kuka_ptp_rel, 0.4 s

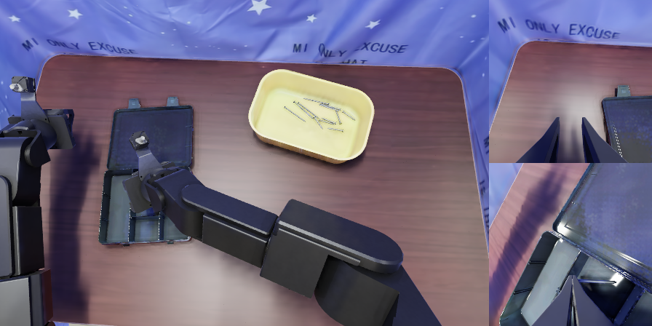R joints -41 -5 79 -67 -74 -25 32, 399 233 43, 23 66 -72, 56 -69 -46, 0. L joints 15 -20 9 83 18 -7 -52, 519 387 101, 75 6 -66, 7 -100 -1, 23. Camera 232 -24 723, 31 6 -95, 7 -100 -4

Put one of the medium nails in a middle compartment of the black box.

R: PTP_REL {A1 -0.15, A2 -0.05, A3 -0.20, A4 0.29, A5 -0.09, A6 0.30, A7 -0.19}
R: GRIP(11.0)
L: GRIP(23.3)
